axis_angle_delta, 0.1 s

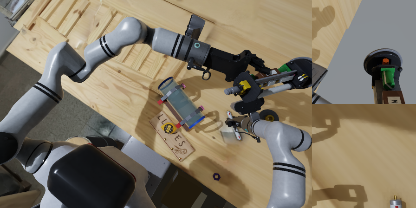R 438 -280 13, 17 19 -97, 76 -65 0, 21. L 467 -192 372, 21 -97 -13, 38 -3 92, 30. Camera 228 -95 763, 11 19 -97, 54 -84 -10

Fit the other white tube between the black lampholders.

right position: 0.0 0.1 -0.1; rotation: 0.33 0.02 0.94 0.1; gripper: 0.0
left position: 0.0 0.0 0.0; gripper: 0.0
